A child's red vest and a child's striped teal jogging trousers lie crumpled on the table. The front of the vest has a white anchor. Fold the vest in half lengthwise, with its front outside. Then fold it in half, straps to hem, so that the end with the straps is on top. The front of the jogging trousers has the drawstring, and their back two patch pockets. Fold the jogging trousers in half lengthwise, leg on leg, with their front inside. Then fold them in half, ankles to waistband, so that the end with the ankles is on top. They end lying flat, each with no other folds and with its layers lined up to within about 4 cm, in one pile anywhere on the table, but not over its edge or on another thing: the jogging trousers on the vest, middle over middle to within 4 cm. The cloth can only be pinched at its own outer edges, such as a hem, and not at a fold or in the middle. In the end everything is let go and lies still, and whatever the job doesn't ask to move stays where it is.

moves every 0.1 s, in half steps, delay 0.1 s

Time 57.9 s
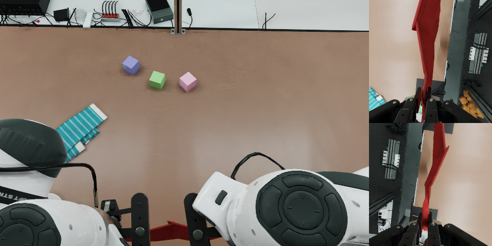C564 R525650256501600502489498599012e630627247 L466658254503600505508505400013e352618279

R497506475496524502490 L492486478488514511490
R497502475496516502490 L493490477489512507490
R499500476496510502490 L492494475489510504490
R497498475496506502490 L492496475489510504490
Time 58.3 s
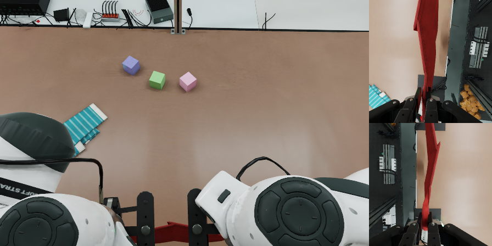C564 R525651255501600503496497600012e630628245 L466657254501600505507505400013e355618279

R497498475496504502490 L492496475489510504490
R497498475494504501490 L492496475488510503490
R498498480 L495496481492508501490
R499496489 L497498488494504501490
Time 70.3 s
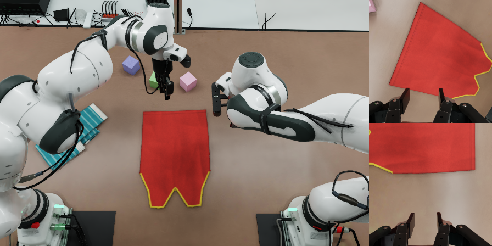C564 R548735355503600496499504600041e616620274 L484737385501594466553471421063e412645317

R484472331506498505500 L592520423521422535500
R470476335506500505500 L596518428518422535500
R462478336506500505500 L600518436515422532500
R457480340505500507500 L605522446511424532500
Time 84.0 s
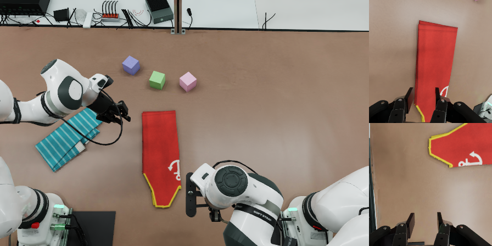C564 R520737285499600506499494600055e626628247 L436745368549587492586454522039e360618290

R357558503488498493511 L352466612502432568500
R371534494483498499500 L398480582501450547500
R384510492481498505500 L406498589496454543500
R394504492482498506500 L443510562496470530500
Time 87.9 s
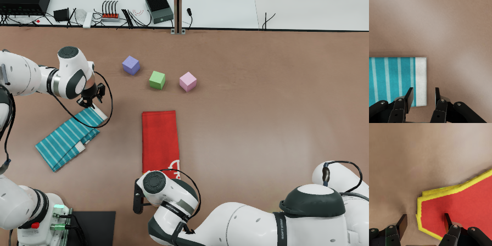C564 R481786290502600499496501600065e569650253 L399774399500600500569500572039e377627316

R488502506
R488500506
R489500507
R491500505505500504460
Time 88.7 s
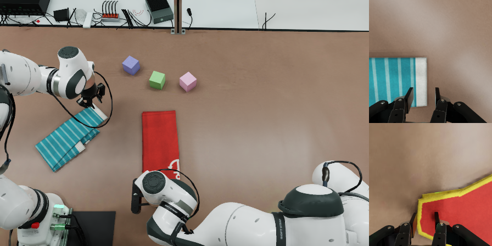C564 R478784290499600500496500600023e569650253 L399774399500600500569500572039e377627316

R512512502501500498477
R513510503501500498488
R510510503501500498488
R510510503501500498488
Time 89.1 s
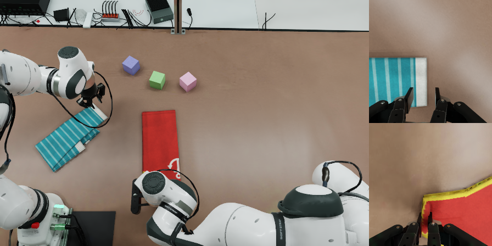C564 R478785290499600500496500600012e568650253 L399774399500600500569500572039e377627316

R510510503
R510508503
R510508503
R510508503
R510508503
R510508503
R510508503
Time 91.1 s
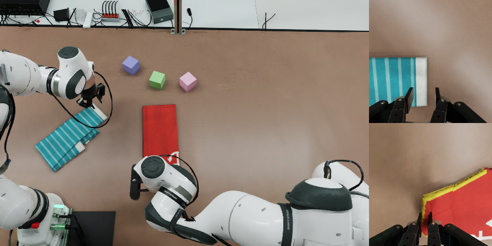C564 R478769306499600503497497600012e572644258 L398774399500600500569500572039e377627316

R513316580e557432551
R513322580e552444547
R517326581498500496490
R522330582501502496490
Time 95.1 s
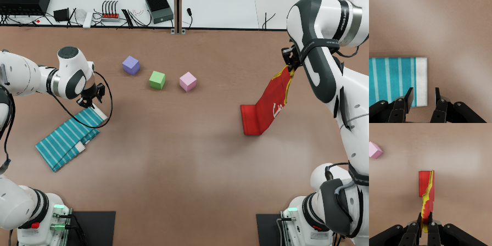C564 R595686387497600502600502503012e593627267 L398774399500600500569500572039e377627316

R662622476495502493490
R661622475493502492490
R658622475493502492490
R658624475492502494490
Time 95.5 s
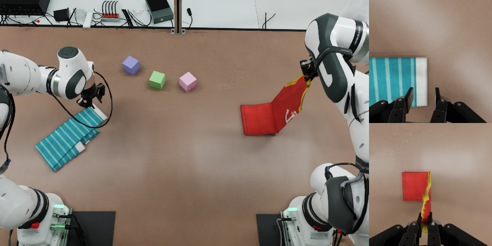C564 R615701387498600504600501503012e594626267 L398774399500600500569500572039e377627316

R650620476491502495490
R640618479490502497490e554470551
R619606480488500498490e560470553
R597596481487500500490
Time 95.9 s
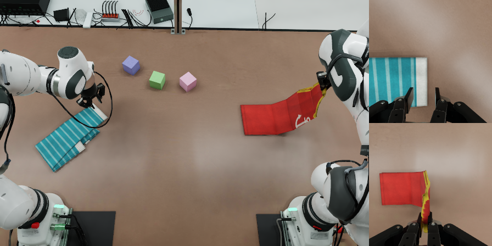C564 R636714387501600506600499502012e597624271 L398774399500600500569500572039e377627316

R570580479486500502490
R553566478487498500490
R536550478487498500490
R526540477488498498490
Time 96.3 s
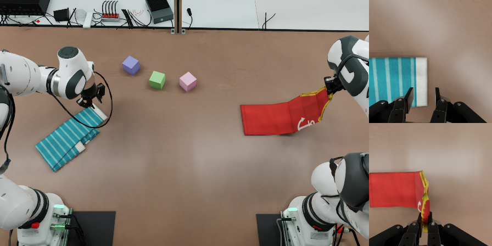C564 R642719388499600505600501502012e601622275 L398774399500600500569500572039e377627316

R521534473487498497490
R520534475488498496490
R520534475488498498490
R517534475488500498490
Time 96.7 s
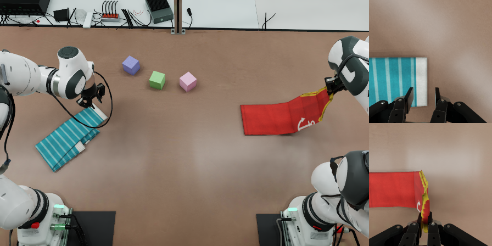C564 R643721387500600504600500502012e602622276 L398774399500600500569500572039e377627316

R515530478490500500490
R510522485493500499490
R505512494
hold
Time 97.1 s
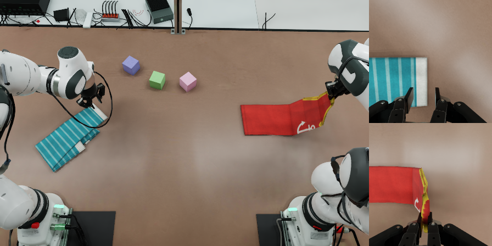C564 R645724384500600500600500503012e603621277 L398774399500600500569500572039e377627316

hold
R496496502
R496496502
R497496500
R497496500
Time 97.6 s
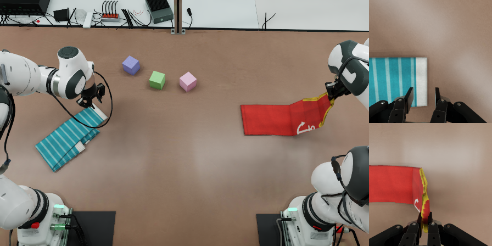C564 R645724385500600500600500503012e604621277 L398774399500600500569500572039e377627316

R498496499
R501496498
R501496498
R501496498
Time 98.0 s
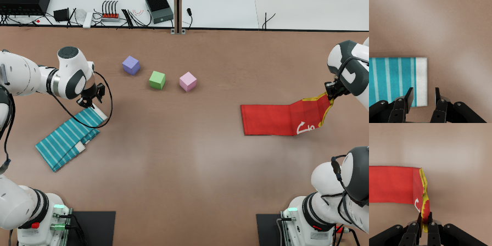C564 R645724385501600500600499502012e604621277 L398774399500600500569500572039e377627316

R501496498
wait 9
R487502497
R477502497
R443502498
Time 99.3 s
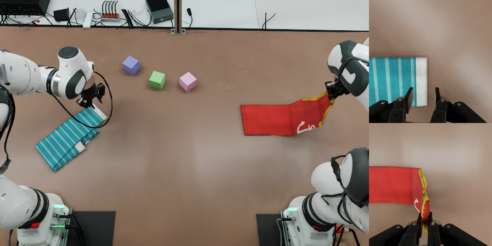C564 R644724385501600501600499503012e603621276 L398774399500600500569500572039e377627316

R413502497
R378512502
R356520507
R348538511
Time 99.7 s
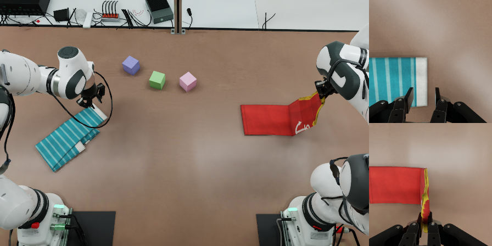C564 R630724386503600500600497503012e602622275 L398774399500600500569500572039e377627316

R349552515501502506490
R360568521502504507490e510494529
R365584525501504508490
R369602526501502511490
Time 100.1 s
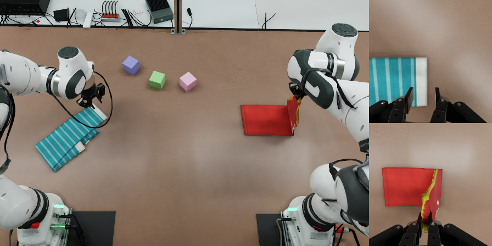C564 R610731387506600501600494503012e601622275 L398774399500600500569500572039e377627316

R369616526497502513490
R376626527497502513490
R385632526496502512490
R396638527496502512490
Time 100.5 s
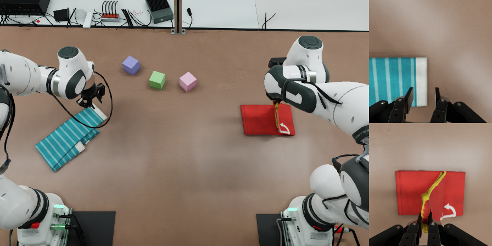C564 R594746389507600502600493503012e606621286 L398774399500600500569500572039e377627316

R400638525496502515490
R416604522495502522490
R413600520493502528490
R420600523494502523490
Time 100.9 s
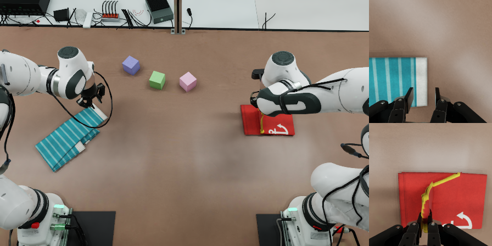C564 R585765391507600502600493504012e621623309 L398774399500600500569500572039e377627316

R431596522495504516490
R433596513493504515490
R447574509494502513490
R458554510496502512490
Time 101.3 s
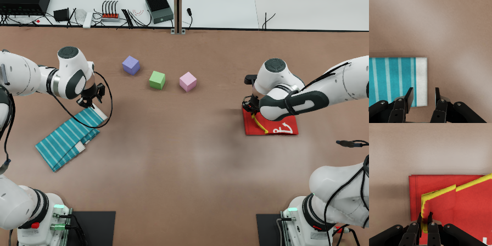C564 R579777392504600501600496503012e629628323 L398774399500600500569500572039e377627316

R470530512498502509490
R474514513499502507490
R476508511499502507529
R477506510499502507529
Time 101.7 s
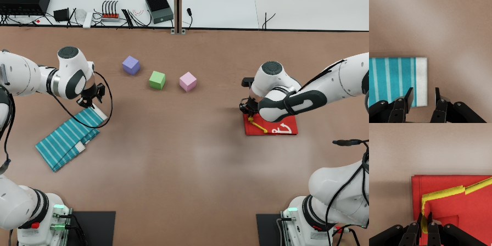C564 R578780392503600500600497503012e630631328 L398774399500600500569500572039e377627316

R479506507499502507529
R479508507499502507518
R481508505498502506505
R485508503
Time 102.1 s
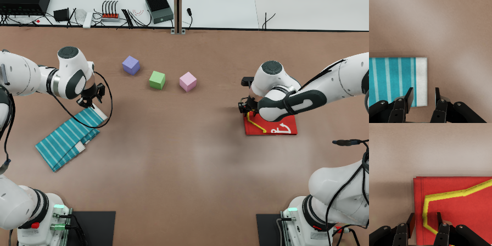C564 R577780393501600500600499502041e631632329 L398774399500600500569500572039e377627316

R489506501
R494502501
hold
hold
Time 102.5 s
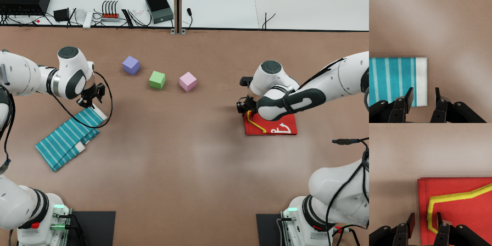C564 R575781393499600499600501502041e631633330 L398774399500600500569500572039e377627316

R503496500
R504496498
R504484498
R504474498
R505440497
R511408496
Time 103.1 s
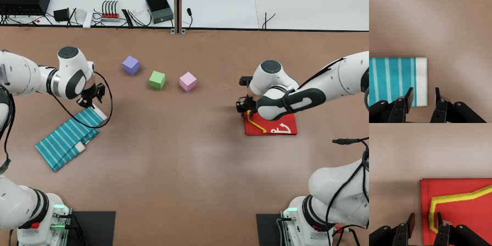C564 R574779394498600500600502502041e631631328 L398774399500600500569500572039e377627316

R524372489
R538350482501498493500
R556352468503498490500e334426275
R560396463505498484500
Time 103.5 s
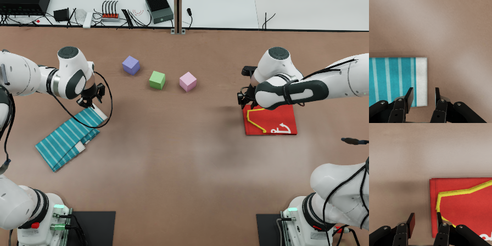C564 R573758394492600496600508501041e623624311 L398774399500600500569500572039e377627316

R572402455508498481500e325476293
R578396447508498483500
R582378443507498488500
R582370445509500492500
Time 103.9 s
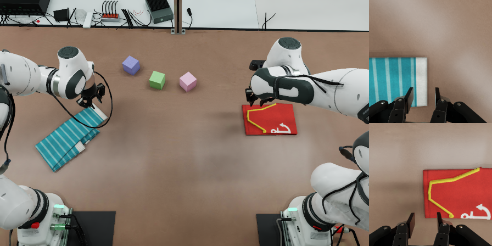C564 R580746388498600496600502502041e608621290 L398774399500600500569500572039e377627316

R575374442509500495500
R559394445508500499500
R547416448506498502500
R531442458506498505500
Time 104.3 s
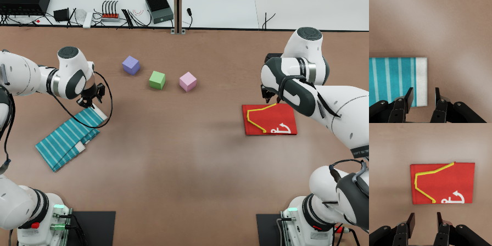C564 R591729383503600498600497501041e600623272 L398774399500600500569500572039e377627316

R519462467505498507500
R507480475504498508500
R501490480501498508500
R497494482501498508500
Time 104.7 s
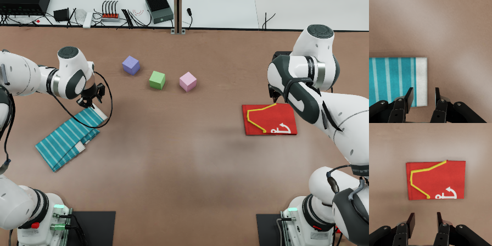C564 R593724380504600499600496501041e598625265 L398774399500600500569500572039e377627316

R495494483501496508500
R495494483502496510500
R496494486502496510500
R497494488502498507500
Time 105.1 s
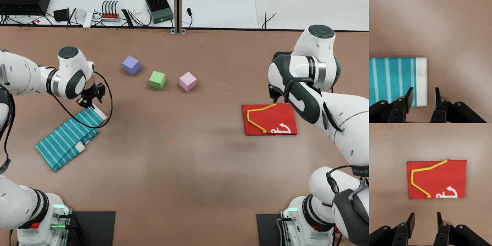C564 R593724380501600499600499502041e598625264 L398774399500600500569500572039e377627316

R499494489
R498496493
R498498496
hold
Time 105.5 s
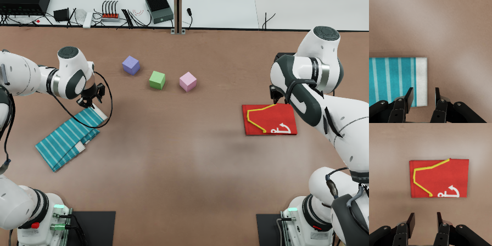C564 R593724378500600500600500502041e597626262 L398774399500600500569500572039e377627316

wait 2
R500502503
R500502503
R500502503
R500502503
R499502504
R499502504
R499502504
R499502504
R499502504
R499502504
hold
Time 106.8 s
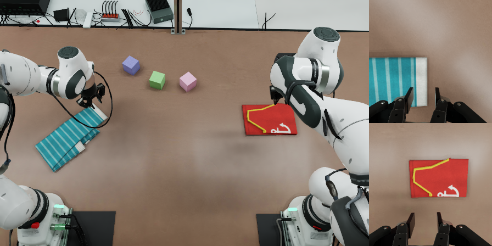C564 R593724378500600500600500502041e597626262 L398774399500600500569500572039e377627316

R499500504
R499498504
R499496504
R498496503
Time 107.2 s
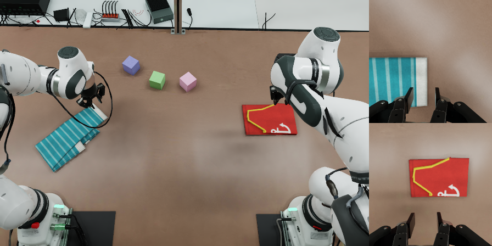C564 R593724378500600499600500502041e597626262 L398774399500600500569500572039e377627316

R498496503
R498498503
hold
hold
hold
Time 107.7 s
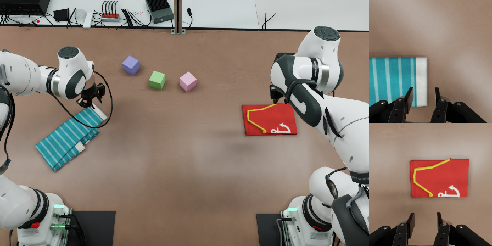C564 R593724378500600500600501502041e597626262 L398774399500600500569500572039e378627316

hold
L500504500
L500506500
L498518499
L498528499
L498542496
L498552496
L499556494
L502556494
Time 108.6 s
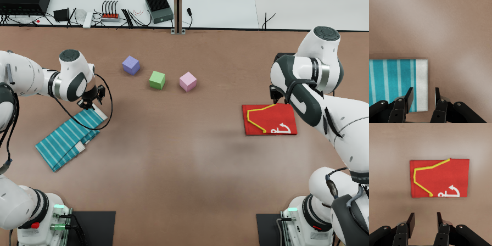C564 R593724378500600499600500502041e597626262 L397779399498600501569501572039e379629319

L505548494
L507540495
L505530497
L504522498
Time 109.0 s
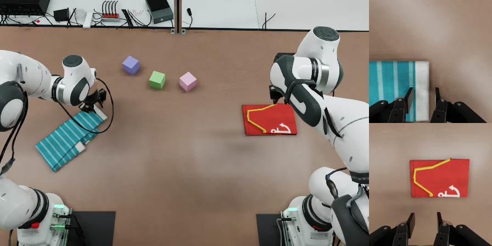C564 R593724378500600500600500503041e597626262 L397784398498600501569501573039e381631322

L506514499
L506510499499502494500
L506508499499502494500
L506508499
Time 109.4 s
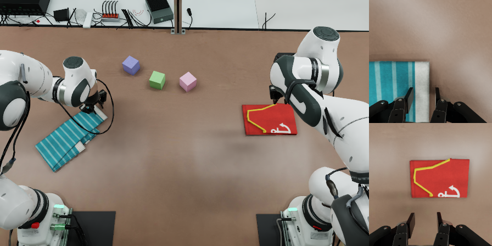C564 R593724378500600500600500503041e597626262 L397785398498600501569501573039e382631323

L504508498498502496460
L503508500498502496460
L500506500498500499460
L500504500498500499474
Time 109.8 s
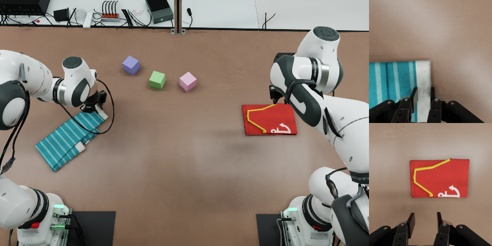C564 R593724378500600500600500503041e597626262 L398785398500600500569500572012e381632323

L501504498498500499487
L501504498498500499487
L501504498498500499487
hold
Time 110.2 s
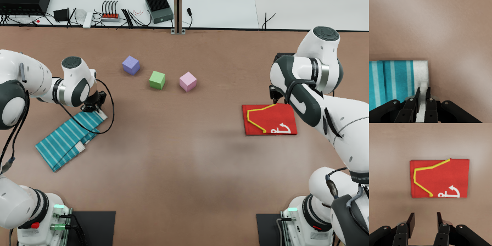C564 R593724378500600500600500503041e597626262 L398786398500600500569500572012e381632323

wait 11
L498490496
L495478493499500502490
L486440489
L477402481
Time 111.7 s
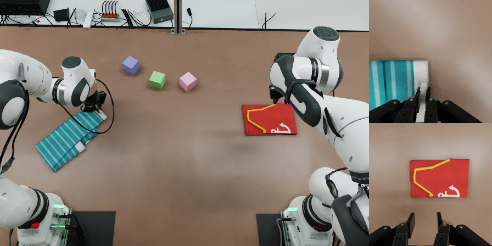C564 R593724378500600500600500502041e597626262 L398784398501600500569500572012e379630320

L460356470
L447322458
L433310439500498500490
L428310424497498498490
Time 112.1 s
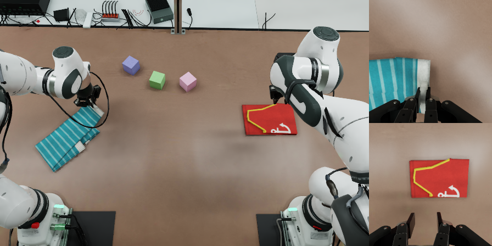C564 R593724378500600500600500502041e597626262 L393767397501600498570501571012e372624310

L416324413494498495490
L406338409493498492490
L396352406492498491490
L388364403490500490490
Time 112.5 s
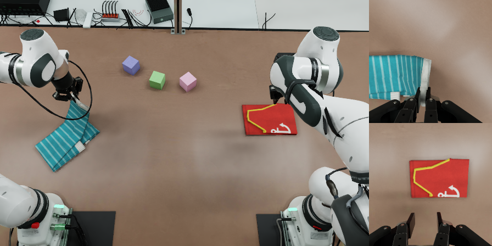C564 R593724378500600500600500502041e597626262 L382743387506600493569501573012e359618289

L383376396492502488490
L380386394494502485490
L375404387499502482490
L372418382503502480490
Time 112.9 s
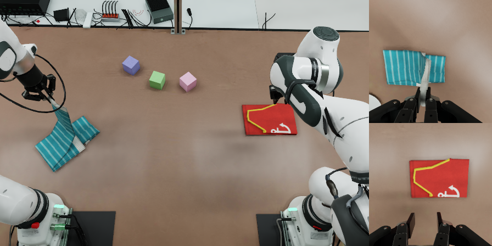C564 R593724378500600500600500502041e597626262 L365726375515598488569499572012e350620269

L368438374510502478490
L369452369516504477490
L371470366523506475490
L377482366527508476490
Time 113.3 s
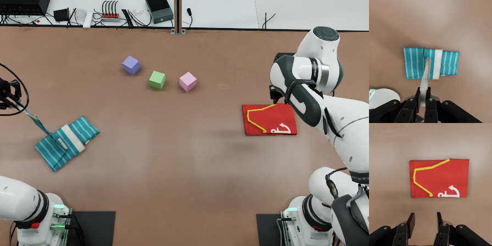C564 R593724378500600500600500502041e597626262 L344717359528596492569486571012e346627249

L383498365531510474490
L386510368532510472490
L390528371534512473490
L395542375534512473490
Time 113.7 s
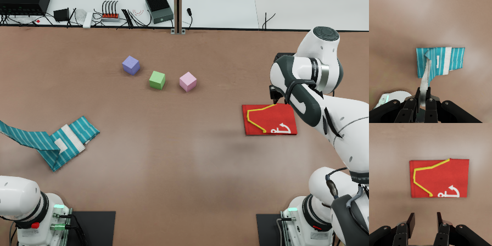C564 R593724378500600500600500502041e597626262 L324717340542590505568464564012e346637231

L403560381533510478490
L406572387535508479490
L410584392532506482490
L412594396532504485490
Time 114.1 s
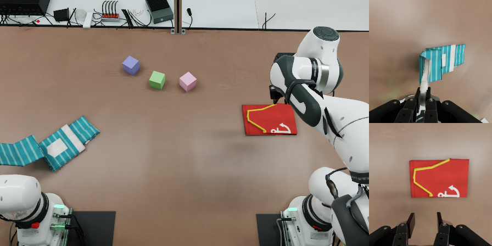C564 R593724378500600500600500502041e597626262 L308728323553582520564445553012e348646221

L417604403528502487490
L419612409527502488490
L423620420523500493490
L425628430520500498490
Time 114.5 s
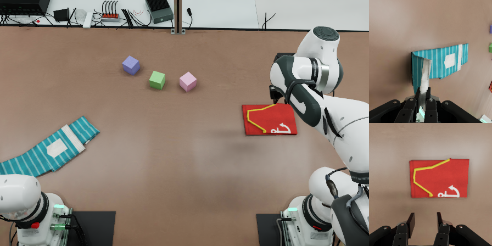C564 R593724378500600500600500502041e597626262 L295744307558574533560433545012e346652217

L434632448513498500490
L443632457510500500490
L456618472
L465604483503502500490
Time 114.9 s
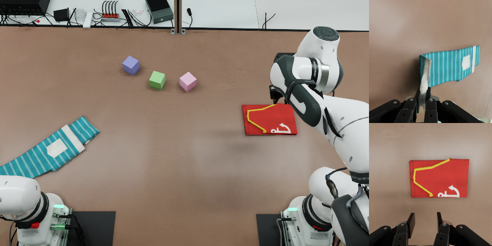C564 R593724378500600500600500502041e597626262 L285764296556572540559431542012e340660214

L477578494
L484560497
L493540502
L496530505
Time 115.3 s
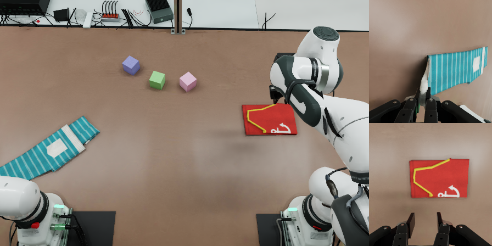C564 R593724378500600500600500502041e597626262 L282770294556572541559431541012e336663213

L501524506500504500530
L501524506500504500530
L502524507498504499530
L502524507498504499521
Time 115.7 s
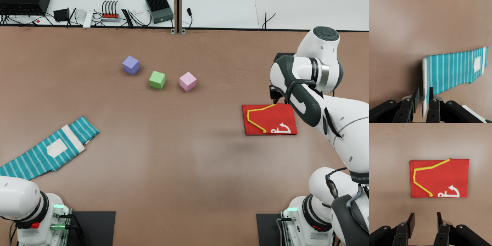C564 R593724378500600500600500502041e597626262 L282770294556572540559431541032e335665212

L502520510498502499509
L502512510
L501506506
hold
